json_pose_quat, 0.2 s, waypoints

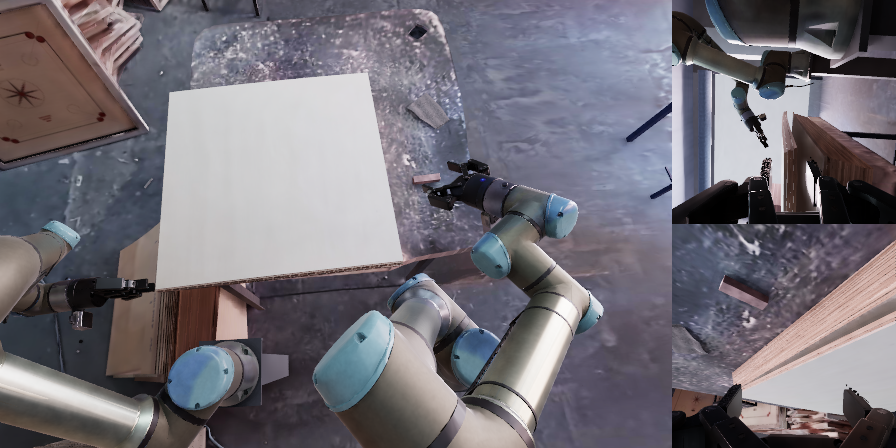R 423 -262 191, 62 48 -62, -62 79 0, 88. L 215 468 93, 6 -100 3, -5 -3 -100, 34. Camera 19 6 1012, 34 -2 -94, -6 -100 0
{"right": {"position": [0.423, -0.262, 0.191], "rotation": [0.414, -0.294, 0.850, 0.142], "gripper": 0.088}, "left": {"position": [0.215, 0.468, 0.093], "rotation": [0.002, -0.039, 0.696, -0.717], "gripper": 0.034}}

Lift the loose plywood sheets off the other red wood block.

{"right": {"rotation": [0.414, -0.294, 0.850, 0.141], "gripper": 0.087}, "left": {"position": [0.216, 0.441, 0.095], "rotation": [0.003, -0.039, 0.697, -0.716], "gripper": 0.033}}
